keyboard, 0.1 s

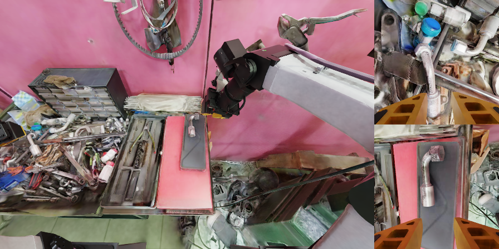R 76 373 334, -34 90 26, 94 35 1, 29. L -573 411 269, -9 85 52, 87 -18 46, 22. Camera 557, 0 79 61, 100 1 0

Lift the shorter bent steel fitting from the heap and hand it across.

L> a1 f7 w1 x1
